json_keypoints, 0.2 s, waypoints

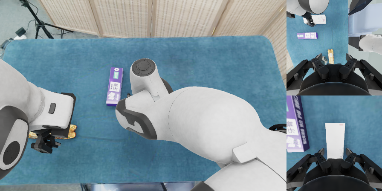R 510 22 35, 0 0 -100, -1 -100 0, 80. L 332 246 313, 1 2 -100, -100 2 -1, 85. Camera 220 5 843, 38 3 -92, 5 -100 -1
{"right": {"points": [509.3, 22.1, 155.3, 510.2, 71.5, 35.1, 509.1, -28.0, 35.4]}, "left": {"points": [330.5, 244.5, 432.7, 279.7, 247.5, 312.0, 384.5, 245.1, 313.4]}}

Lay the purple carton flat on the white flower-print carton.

{"right": {"points": [504.8, 7.9, 199.2, 505.2, 59.7, 79.0, 504.0, -44.8, 79.4]}, "left": {"points": [348.8, 239.4, 422.3, 298.1, 243.5, 301.6, 402.9, 238.9, 303.0]}}
